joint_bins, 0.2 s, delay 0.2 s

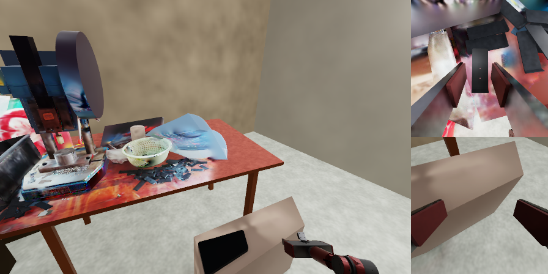R joints 111 -77 -86 -78 18 52 -9, 631 -416 -272, 74 1 -67, 1 -100 -1, 92. L joints -117 -58 57 -111 -33 120 14, 479 756 16, 53 2 -85, 5 -100 1, 34. Torso joints 309. Base. Camera 80 1 505, 91 0 -41, 0 -100 1

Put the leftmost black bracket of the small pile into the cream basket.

128 128 128 128 128 128 128 254 128 128 128 128 128 128 128 44 128 128 128 128
